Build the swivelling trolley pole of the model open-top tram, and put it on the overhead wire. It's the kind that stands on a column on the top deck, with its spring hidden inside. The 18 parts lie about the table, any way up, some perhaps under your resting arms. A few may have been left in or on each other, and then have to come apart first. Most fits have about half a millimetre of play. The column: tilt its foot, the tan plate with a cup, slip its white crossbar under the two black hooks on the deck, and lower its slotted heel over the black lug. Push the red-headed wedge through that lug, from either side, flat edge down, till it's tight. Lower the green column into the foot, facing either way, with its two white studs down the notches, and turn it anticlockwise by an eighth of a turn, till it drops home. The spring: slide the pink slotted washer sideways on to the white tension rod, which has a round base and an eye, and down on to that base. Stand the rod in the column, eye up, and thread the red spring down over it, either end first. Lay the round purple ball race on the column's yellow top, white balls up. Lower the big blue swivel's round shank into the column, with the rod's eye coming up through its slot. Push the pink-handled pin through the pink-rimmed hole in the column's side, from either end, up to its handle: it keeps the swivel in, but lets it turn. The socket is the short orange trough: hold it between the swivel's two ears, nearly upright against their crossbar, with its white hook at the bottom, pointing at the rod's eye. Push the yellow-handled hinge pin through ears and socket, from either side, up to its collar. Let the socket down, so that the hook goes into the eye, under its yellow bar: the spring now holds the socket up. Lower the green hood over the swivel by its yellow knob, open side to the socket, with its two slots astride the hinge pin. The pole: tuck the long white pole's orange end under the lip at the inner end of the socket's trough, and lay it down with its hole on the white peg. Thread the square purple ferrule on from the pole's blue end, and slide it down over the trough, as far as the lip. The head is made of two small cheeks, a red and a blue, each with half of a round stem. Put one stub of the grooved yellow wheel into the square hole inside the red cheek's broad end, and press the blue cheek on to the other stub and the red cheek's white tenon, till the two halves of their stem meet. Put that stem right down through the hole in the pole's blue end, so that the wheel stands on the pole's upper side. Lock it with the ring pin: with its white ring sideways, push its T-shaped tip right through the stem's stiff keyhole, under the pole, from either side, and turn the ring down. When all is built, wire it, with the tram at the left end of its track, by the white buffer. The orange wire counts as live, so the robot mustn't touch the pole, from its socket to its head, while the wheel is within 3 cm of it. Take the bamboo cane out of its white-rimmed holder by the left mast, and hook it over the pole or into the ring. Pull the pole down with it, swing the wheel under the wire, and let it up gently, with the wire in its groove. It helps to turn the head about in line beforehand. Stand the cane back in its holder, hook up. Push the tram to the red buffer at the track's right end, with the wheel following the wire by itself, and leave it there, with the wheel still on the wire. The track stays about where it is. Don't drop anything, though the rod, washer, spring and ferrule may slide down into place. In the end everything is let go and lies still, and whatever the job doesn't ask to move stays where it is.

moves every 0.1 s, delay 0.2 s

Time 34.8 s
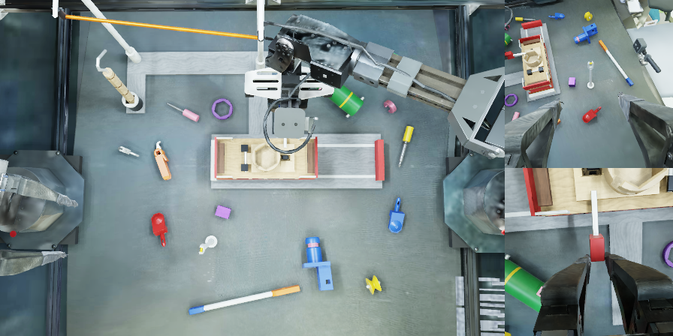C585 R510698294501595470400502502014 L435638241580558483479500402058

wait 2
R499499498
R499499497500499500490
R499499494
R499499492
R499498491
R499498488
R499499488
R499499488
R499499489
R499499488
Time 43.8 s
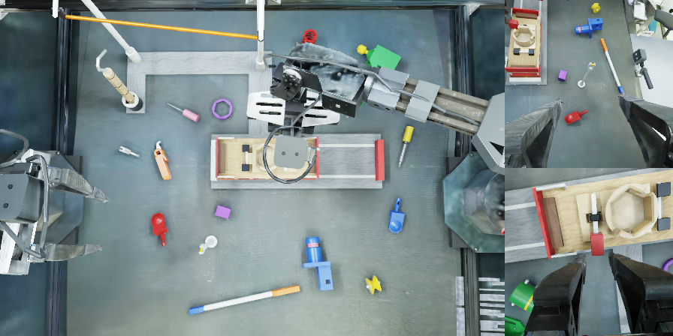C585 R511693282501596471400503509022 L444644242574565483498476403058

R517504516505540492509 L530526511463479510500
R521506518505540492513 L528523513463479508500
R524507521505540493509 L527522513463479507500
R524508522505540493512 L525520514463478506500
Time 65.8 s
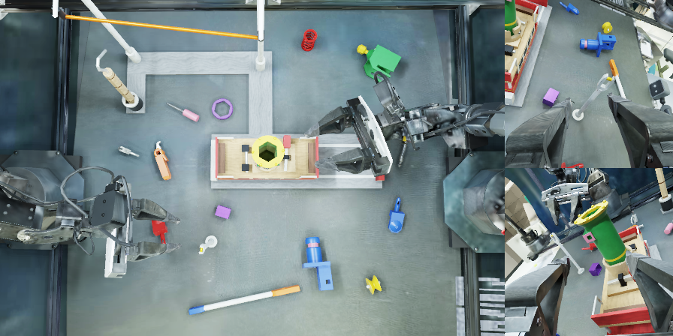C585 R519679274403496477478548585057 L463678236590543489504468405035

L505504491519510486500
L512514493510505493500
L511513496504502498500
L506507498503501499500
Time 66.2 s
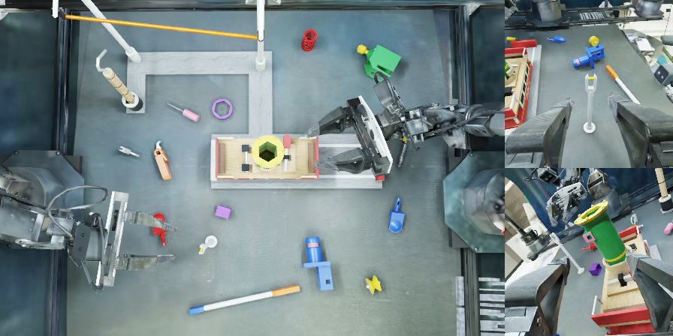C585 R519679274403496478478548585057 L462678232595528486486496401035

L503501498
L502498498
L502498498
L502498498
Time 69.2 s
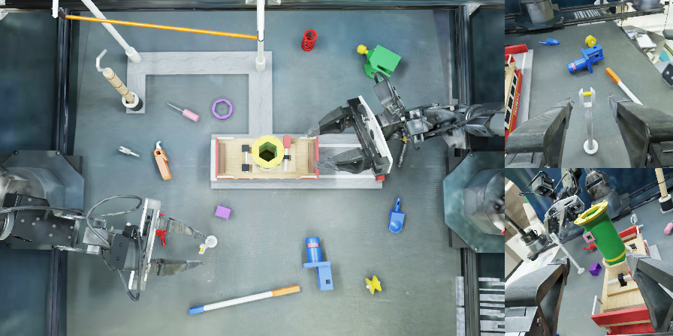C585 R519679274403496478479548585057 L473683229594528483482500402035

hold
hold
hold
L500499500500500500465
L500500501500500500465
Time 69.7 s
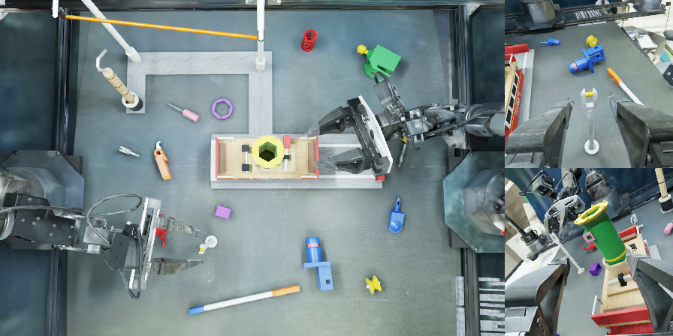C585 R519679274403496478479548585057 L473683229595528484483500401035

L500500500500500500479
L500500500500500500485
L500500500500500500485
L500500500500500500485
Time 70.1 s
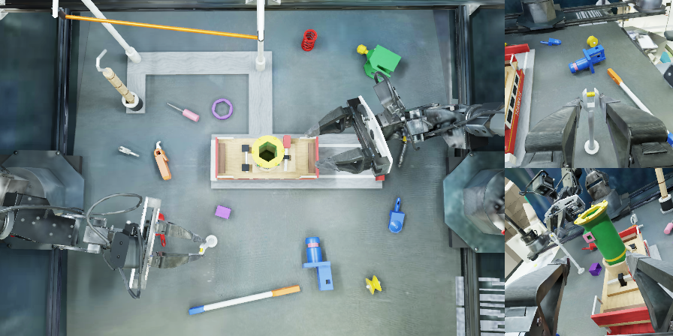C585 R519679274403496478479548585057 L473683229595528484483500401015

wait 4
R500495502506503497500 L500493499
R500490506511507494500 L500487499
R502483511517511491500 L500477499
R503479511521513489500 L500472499
R507475513521516487500 L513474495499504508490
R511473514520518487500 L525480491497507515490
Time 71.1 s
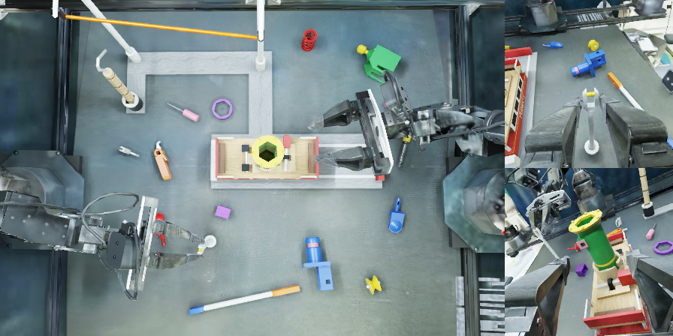C585 R520675277401506487490536593057 L473678230595528484484499401015

R517471515517520487500 L537481496502505518490
R520469516514521488500 L543480499509502517490
R526469515510521489500 L536485497511501514490
R517479509505514493500 L528486498510498509490
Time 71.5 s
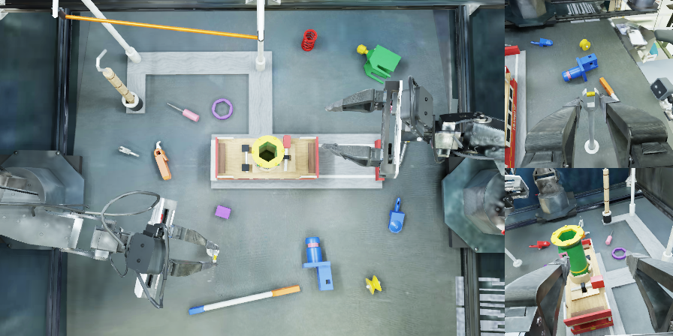C585 R524665282403522512515512598057 L482670228588543479479494402015

R506487505502507498500 L518490501508497504490
R510481507502509497500 L527483502513495504490
R523469509501515495500 L539475504518489504490
R533459508500519494500 L547469505521483503490
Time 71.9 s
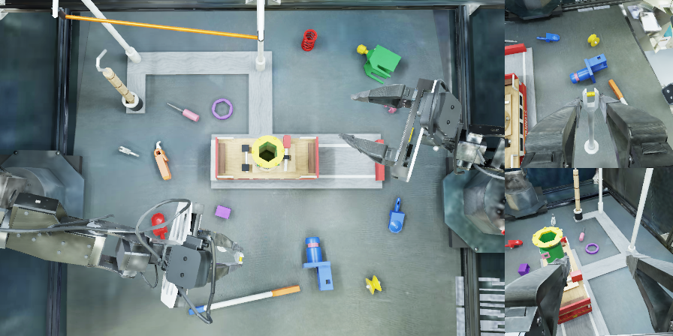C585 R531659285409528530532503595057 L491666228582555486484500401015

R541456505496519495500 L548464506523476496490
R546455503494519496500 L548461508524471491490
R551456499491517497500 L543457507523470483490
R552458496490515497500 L538457506522470478490
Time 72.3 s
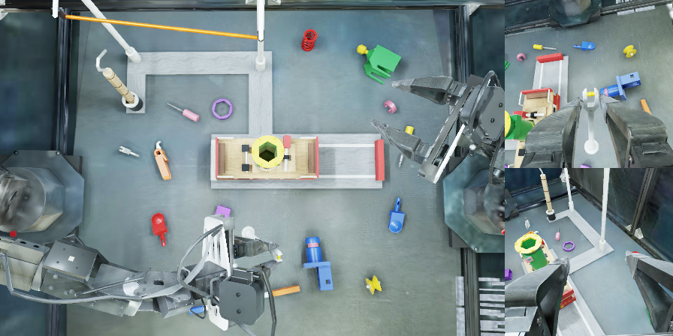C585 R545647288420535549552501585057 L507658231580557519508522403015

R548463495491511497500 L532456506520472472490
R543467494492508498500 L527457505519474469490
R519497500498502484500 L520460503516479469490
R498525506504497470500 L514463501513483470490
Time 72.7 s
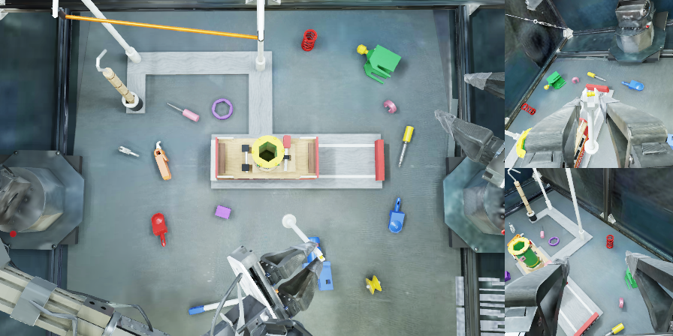C585 R563634287430543557566508575057 L521647233576528559548536420015

R486543510506493461500 L507473499509491481490
R484548511505490458500 L501480498505496490490
R485547510504488458495 L498484498502499495490
R487547511502487459495 L498487498501500496490
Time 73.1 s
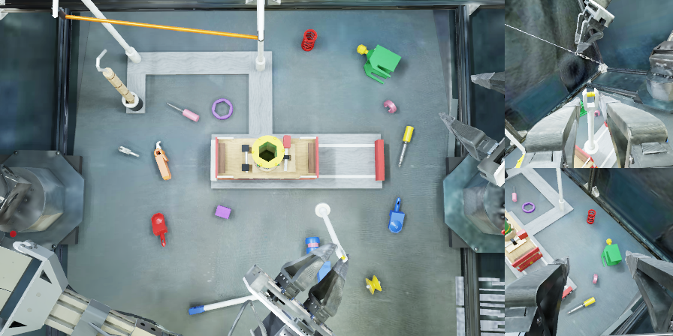C585 R565644288446562557561482577057 L526640235568499573570530435015

R489547510501485461495 L497488498500500497490
R490547510499484462500 L497488498500500497490
R491547508497482463500 L497489498
R492547508496482463500 L498492498
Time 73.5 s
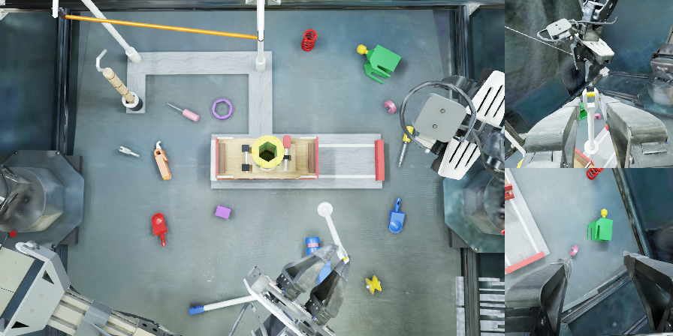C585 R562659290469580552533458585052 L526639234568497574571530436015

R493547508494481464500 L498493500
R493547508493480465500 L499494501
R495548508491479466500 L499495501
R497548508489478466500 L499496501
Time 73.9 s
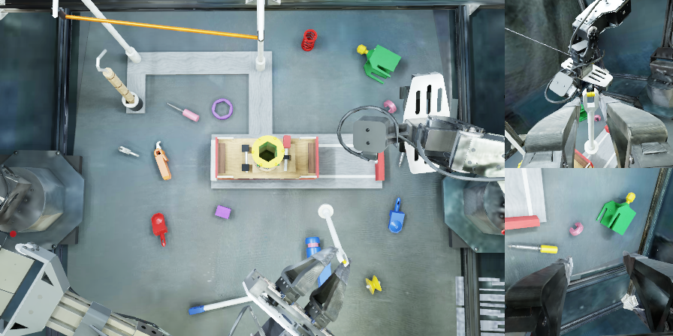C585 R560680292501591542485459590051 L526638234568496574571529436015

R502546510487478466500 L499498500
R506544511486479467500
R509537512491487478500
R510530512496494488500
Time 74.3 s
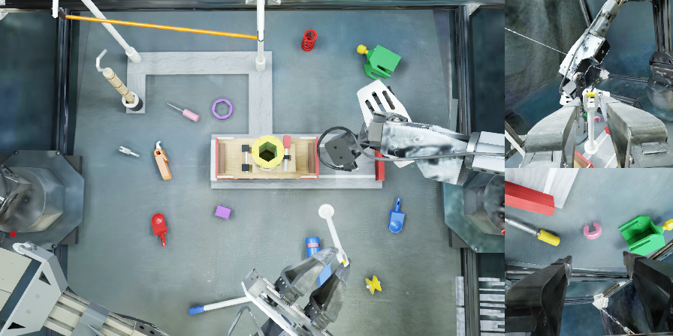C585 R560695294526590534450482585051 L526637234568496574571528436015

R505516509499497495500
R504508505499499497500
R503503502
R502501501
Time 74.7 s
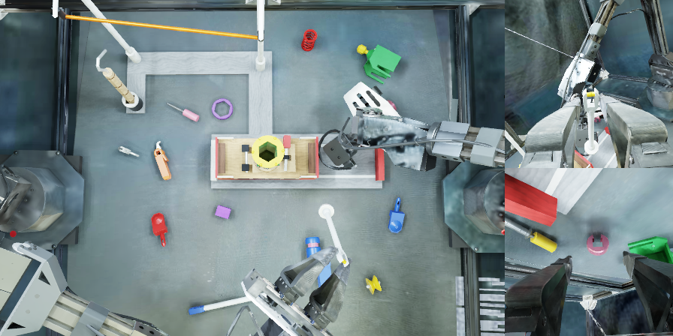C585 R563706297538587530439500579051 L526637234568496574571528436015

R503501501
R502500501
R502500501
hold
hold
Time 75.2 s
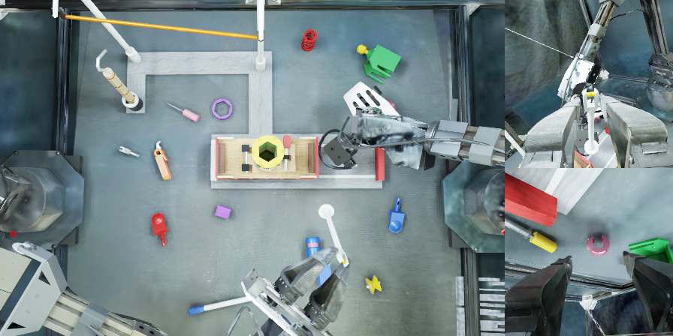C585 R563707297539587530439501579051 L526637234568496574571528436015

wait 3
R500503504
R503506506
R504508508501500500500
R505509508
R505507504
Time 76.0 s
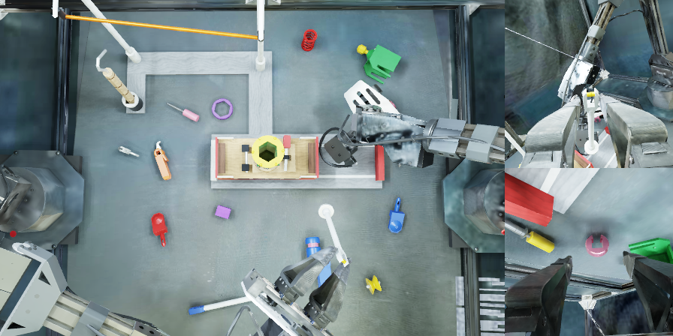C585 R564708299540587530439501579051 L526637234568496574571528436015

R505507502
R505508501
R505508501
R506508502
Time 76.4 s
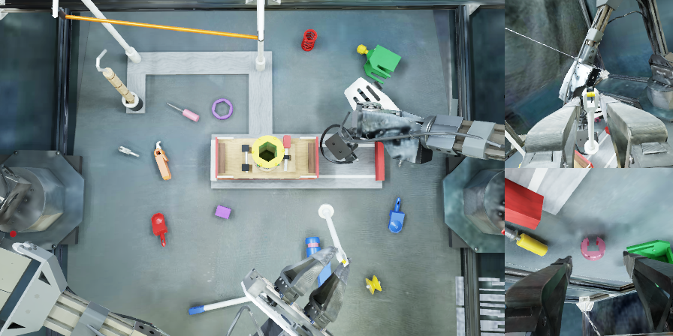C585 R564710301540586531438501578051 L526637234568496574571528436015

R506508501
R506508501
R504505500
R503503500
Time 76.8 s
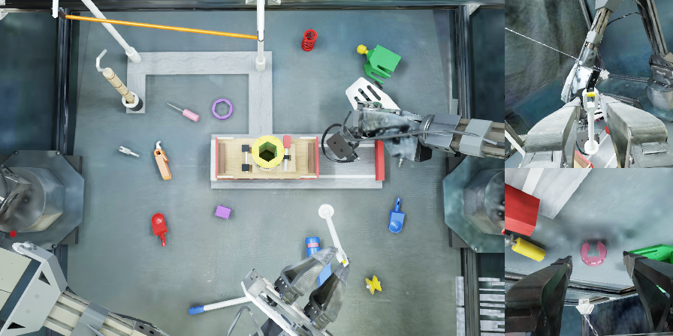C585 R565712302540586531438501578051 L526637234568496574571528436015

R503502499
R503501499
R503501499
R503501498
R502501499
hold
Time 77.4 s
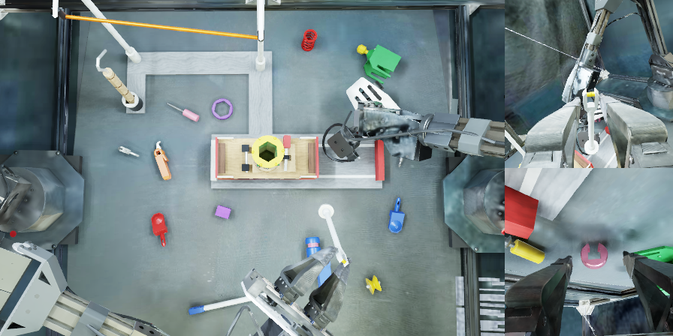C585 R566713302540586531438501578051 L526637234568496574571528436015

hold
hold
hold
R500500500500500499460
R500500500500500500460
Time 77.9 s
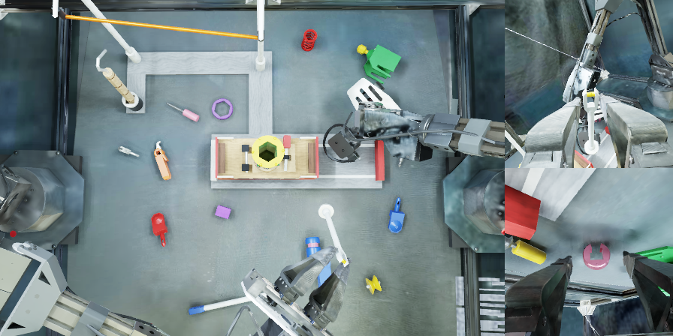C585 R567713302540586531438501579051 L526637234568496574571528436015

R500500500500500500462
R499500500500500500473
R499500500500500500473
R500500500500500500473
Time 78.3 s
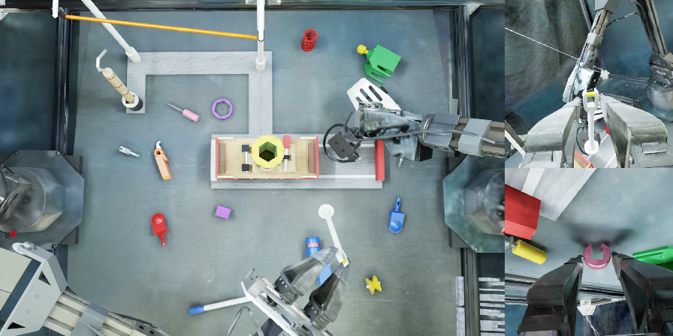C585 R567713302540586531438501579028 L526637234568496574571528436015

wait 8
R500493500
R500486500
R499477500
R496470502
R488459491494500512490
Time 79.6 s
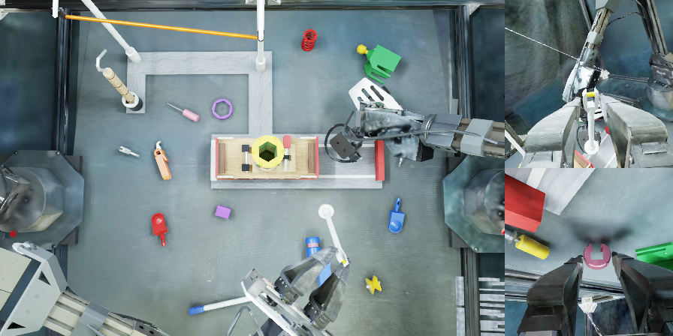C585 R568711301542586530439502579028 L526637234568496574571528436015

R481450481488500522490
R472447469484499530490
R466450461483497532490
R461453454483493532490
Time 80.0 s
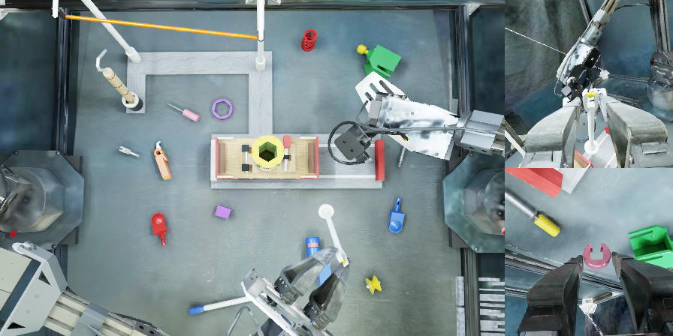C585 R564698297529593522438501578028 L526637234568496574571528436015

R460455451483491531490
R460454450484490531490
R460453449485489531490
R461452448486488532490
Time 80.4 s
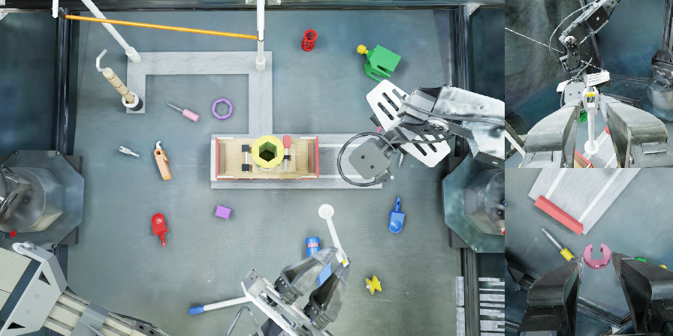C585 R555685284498600504434495575028 L526637234568496574571528436015

R462451447486488532490
R462454446484488533490
R462459444482488533490
R469476457486493523490
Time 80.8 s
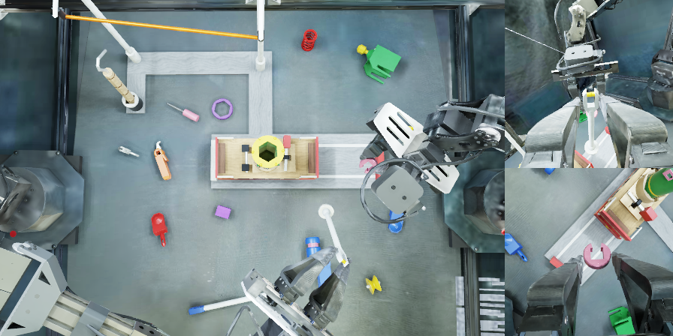C585 R541668264459589482428480566028 L526637234568496574571528436015

R476490471490497514490
R483499481495499506490
R487502487497500502490
R492502491
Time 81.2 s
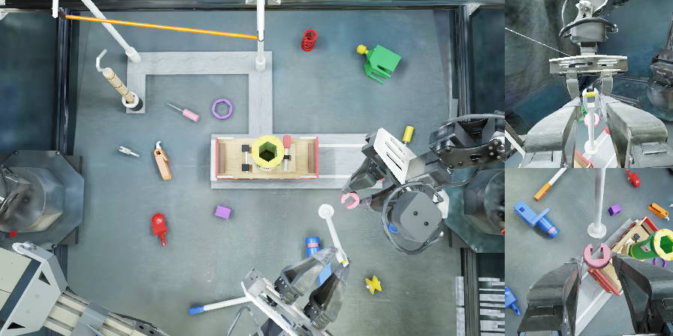C585 R531661252440573467429470563028 L526637234568496574571528436015

R495501495
R496500497
R497500498
R497500497
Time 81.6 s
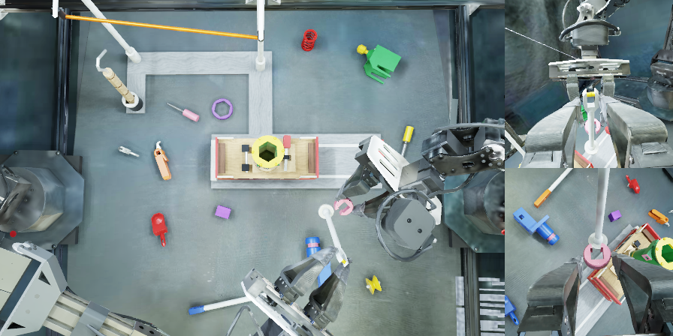C585 R529661250440572466429470563028 L526637234568496574571528436015

R497500497
R497500498
R499499498
hold
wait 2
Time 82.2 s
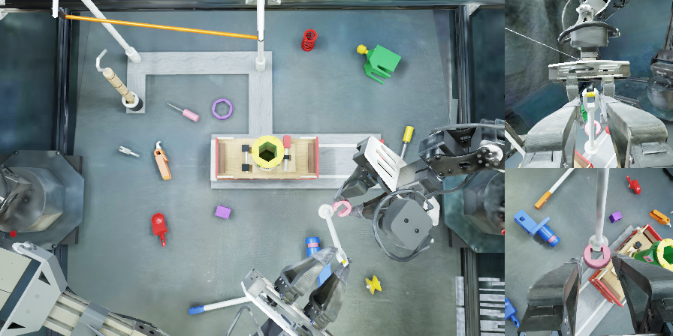C585 R529661249440572465429471564028 L526637234568496574571528436015

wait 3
R500498502
R500497503500499500490
R500496505
R500495507501499499490
R498497505
R496499502
R495502501
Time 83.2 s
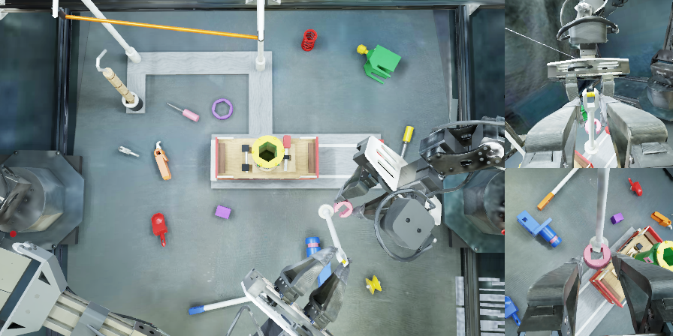C585 R529660249441572464427472563028 L526637234568496574571528436015

R494501499
R496500499
R497499500
hold
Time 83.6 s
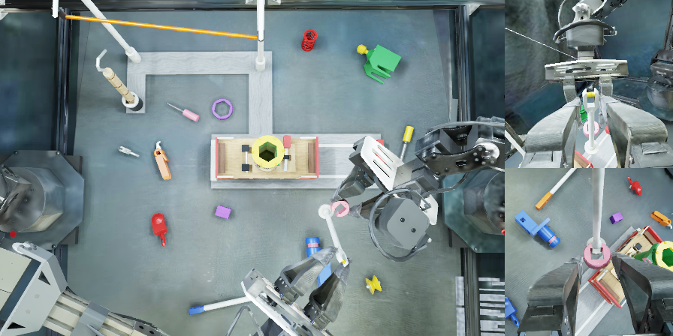C585 R528661249441573464428472563028 L526637234568496574571528436015

hold
hold
hold
hold
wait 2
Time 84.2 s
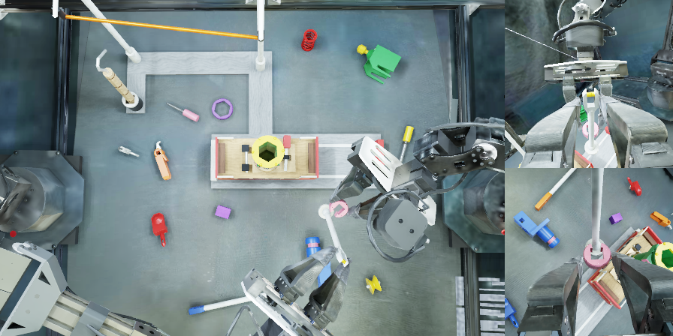C585 R527661249441573465428472563028 L526637234568496574571528436015

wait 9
R500500499501501500490
R501501499501501499490
R499501496
R498502495
R496502495
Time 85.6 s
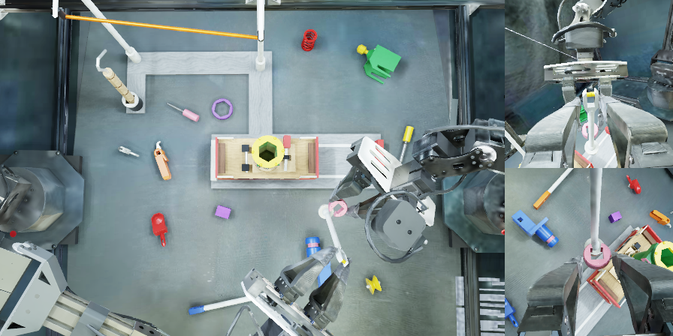C585 R527661249441573466428472563028 L526637234568496574571528436015

R496503496
R496503495
R495502496
R496502495
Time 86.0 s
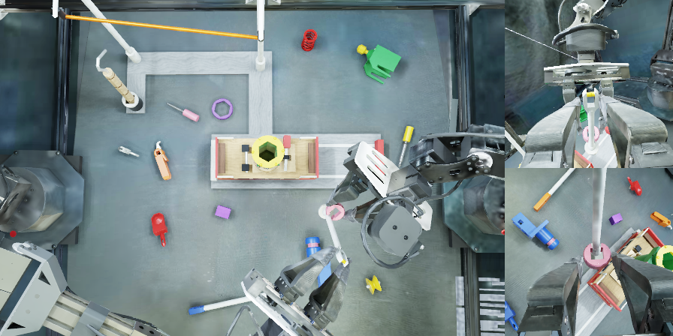C585 R526662247441573466428472563028 L526637234568496574571528436015

R496502496
R495503496
R495502496
R497502496
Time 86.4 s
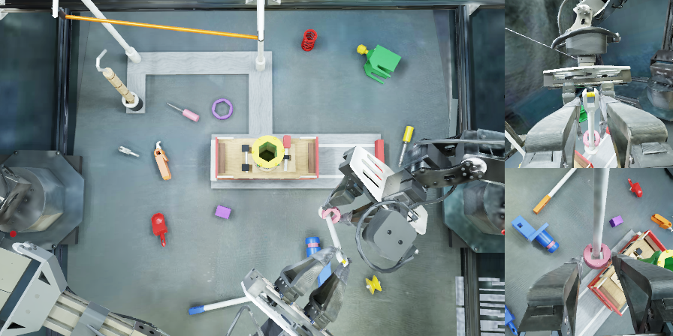C585 R524662246441573466428472563028 L526637234568496574571528436015

R499501497
hold
hold
hold
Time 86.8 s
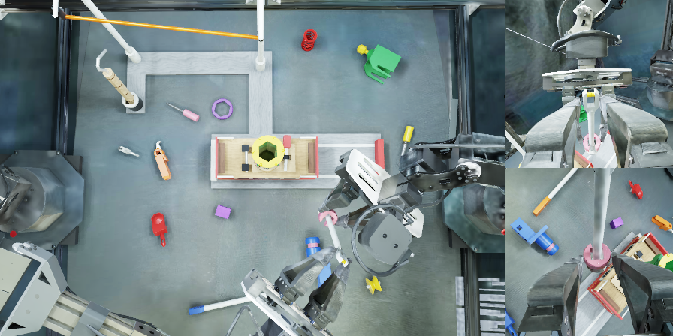C585 R523663245441573466428472563028 L526637234568496574571528436015

R500501501
R500503501
R500504502
R500504503
R501505503
R501506503
R502507504
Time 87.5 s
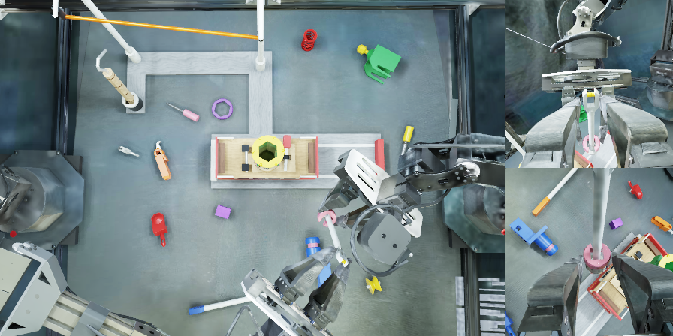C585 R523663245441573466428471563028 L526637234568496574571528436015

R503508504
R503509504
R503509504
R503509504
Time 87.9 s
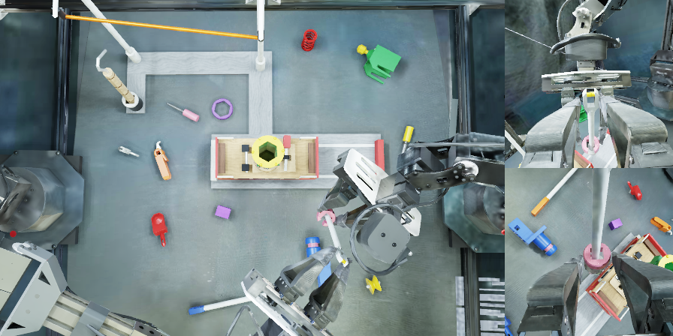C585 R523663245441573466428471562028 L526637234568496574571528436015

R503509504
R503508504
R503508504
R504507503
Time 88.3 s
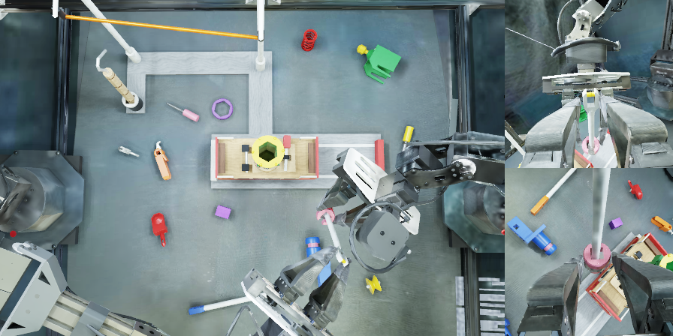C585 R523664246441573465428471562028 L526637234568496574571528436015

R503507504
R503507504
R503507504
R502505503
R502504501
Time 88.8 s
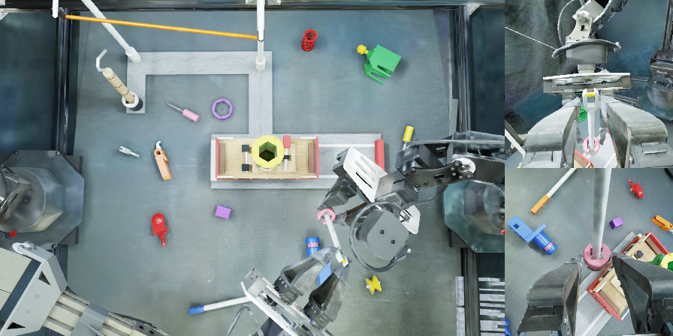C585 R523665246441573465428471562028 L526637234567496574571528436015

hold
hold
hold
hold
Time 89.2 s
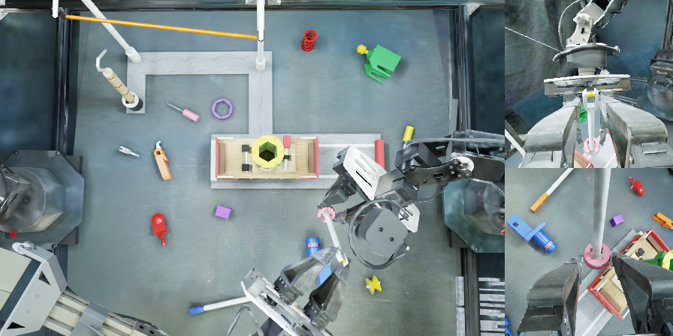C585 R523666247441573466428472563028 L526637234568496574571528436015

R501500500500500500514
R501501501500500499512
R500500500500500500510
hold
R498498499
R499498499
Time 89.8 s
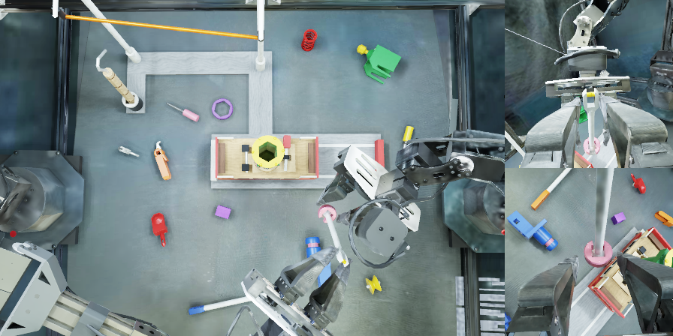C585 R524666247442574466428472563038 L526637234568496573571528436015

R504492502
R510486506
R513480508
R513477510
R506485519489508504500
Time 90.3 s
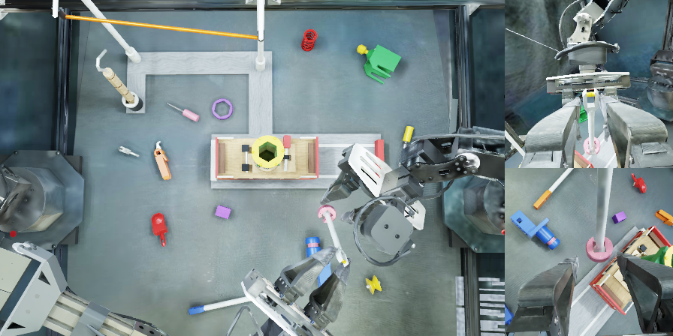C585 R526665248442574465427473563038 L526637234568496574571528436015

R500496529478517506500
R494507532470524506500
R490513528467525506500
R487516522466524506500
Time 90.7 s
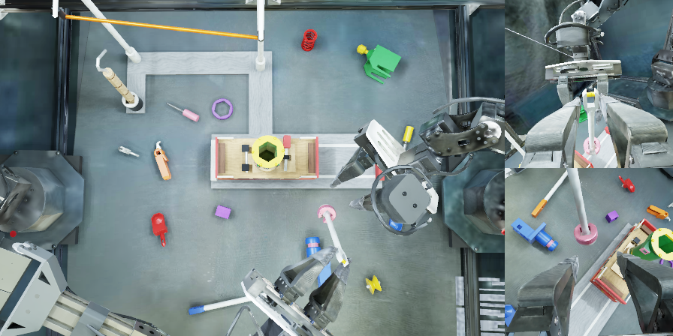C585 R528662255435566462437481575038 L526637234568496574571528436015

R486516523465525507500
R487517526466526508500
R487518529467526508500
R490517529471524508500 L493497516497493498490
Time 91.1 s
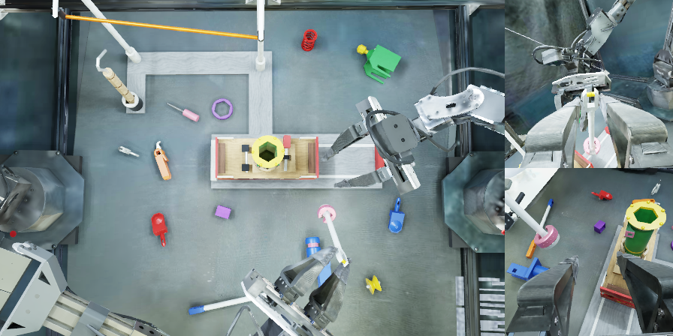C585 R524667264419544462463511592038 L526637234568496574571528436015

R492515527475522508500 L486495530494485497490
R496509516485514506500 L476491548489476495490
R498503507494506503500 L471489563487470494490
L465490570485467493490
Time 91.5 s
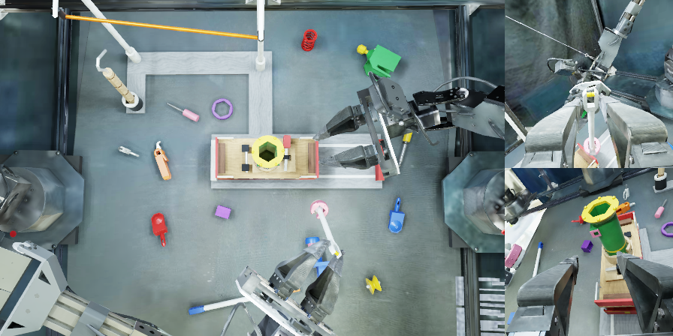C585 R521674273407526476487539591038 L522636238560498580578525442015

L462489571485466492490
L459490567484465491490
L458489564483465490490
L472497542486475492490
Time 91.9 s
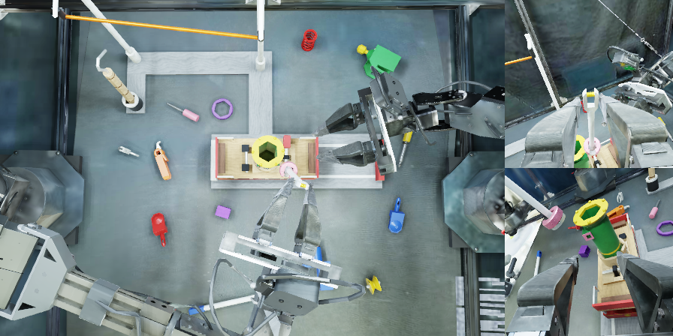C585 R520674275405524479490542590038 L510634260526510596596511473015

L487505522490486494490
L498511505495496497490
L502514499
L503512500
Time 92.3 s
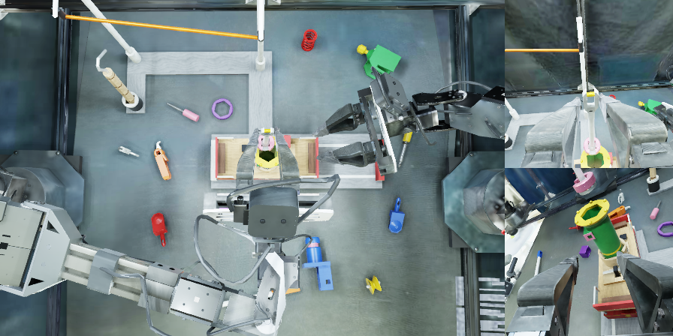C585 R521674274405524478490542590038 L501632274500524597600499500015

L502508500
L502506500
L502506500
L502505500
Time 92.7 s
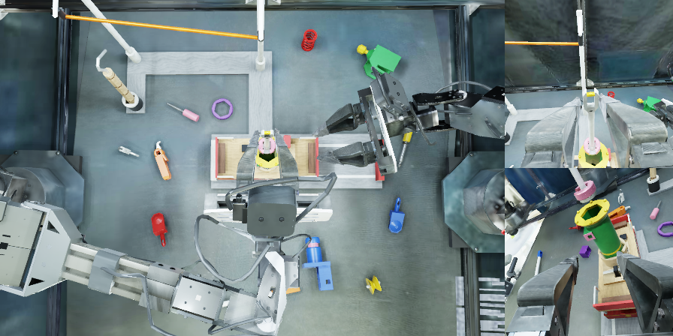C585 R521674274405524478490542590038 L501633274500525597600498500015

L502505500
L502505500
L501504500
L501503500
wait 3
